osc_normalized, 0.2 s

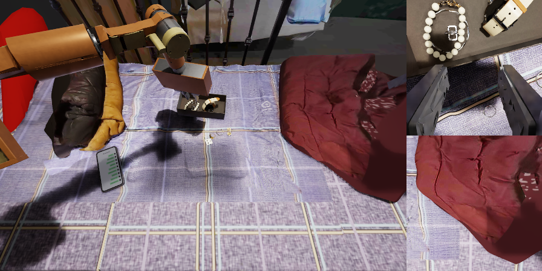R 428 -460 327, 28 0 -96, 2 -100 1, 84. L 552 41 131, 15 -17 -97, -35 -93 11, 27. Camera 170 2 586, 45 0 -89, 0 -100 0

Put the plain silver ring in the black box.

[0.000, 0.000, 0.000, 0.000, 0.000, 0.000, -0.99, 0.013, -0.007, 0.032, 0.000, -0.005, 0.000, 0.36]
